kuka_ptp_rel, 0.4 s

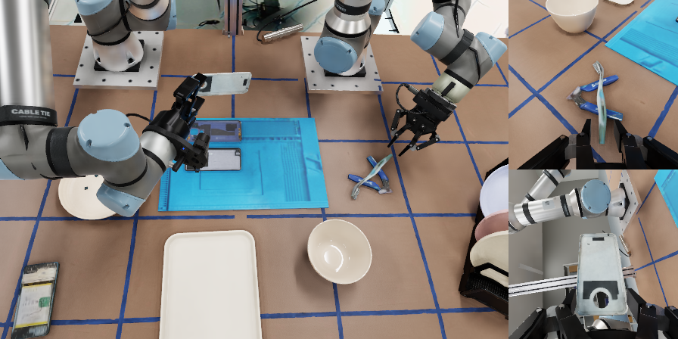R joints 95 -57 83 -32 -60 -80, 339 -75 249, -90 43 -6, 0 -14 -99, 69. L joints -32 -86 -146 -51 54 112, 386 448 72, 40 -44 -80, -76 -65 -1, 33. Camera 853 -12 814, -48 7 -88, 4 100 7

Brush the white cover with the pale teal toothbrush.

R: PTP_REL {A1 0.65, A2 -8.68, A3 5.22, A4 -26.46, A5 0.30, A6 -24.24}
R: GRIP(28.5)
L: PTP_REL {A1 0.08, A2 0.09, A3 0.01, A4 -0.17, A5 0.02, A6 0.10}
L: GRIP(33.4)
